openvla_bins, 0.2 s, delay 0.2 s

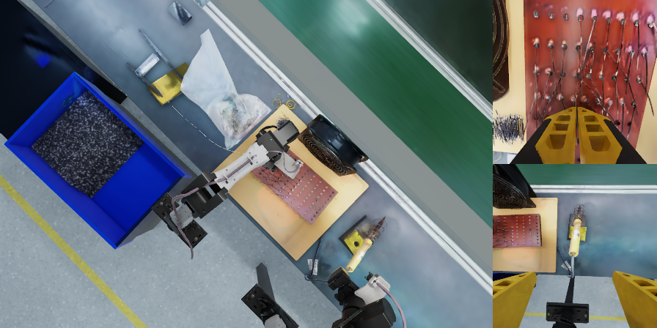R 308 341 1100, 30 -29 91, 73 68 -2, 94. L 104 -11 1355, 21 25 95, -59 80 -8, 0. Camera 1415, 0 -6 -100

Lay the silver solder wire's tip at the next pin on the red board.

128 128 128 128 128 128 255 129 127 126 129 128 118 0
